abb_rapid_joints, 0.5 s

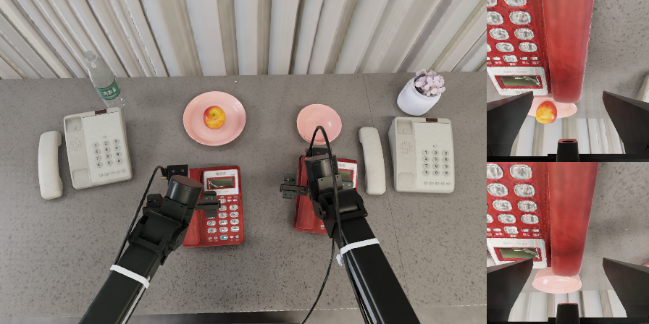R joints 14 101 84 -43 9 15, 434 -162 107, 50 -3 -86, 5 100 0, 83. L joints -22 91 75 -45 -12 -23, 379 148 113, 53 4 -85, -10 100 -1, 81. Camera 152 5 892, 39 1 -92, 4 -100 1
T_ROB_R: MoveAbsJ [14.3,100.8,83.7,-42.6,8.6,15.0], vmax, fine, tool0;
T_ROB_R: g_MoveTo 82.9;
T_ROB_L: MoveAbsJ [-21.6,91.5,74.8,-44.6,-11.5,-22.5], vmax, fine, tool0;
T_ROB_L: g_MoveTo 81.4;

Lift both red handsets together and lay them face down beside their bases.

T_ROB_R: MoveAbsJ [14.8,100.0,83.3,-42.4,9.7,15.8], vmax, fine, tool0;
T_ROB_R: g_MoveTo 83.6;
T_ROB_L: MoveAbsJ [-22.5,91.6,75.4,-45.4,-12.8,-23.8], vmax, fine, tool0;
T_ROB_L: g_MoveTo 82.0;
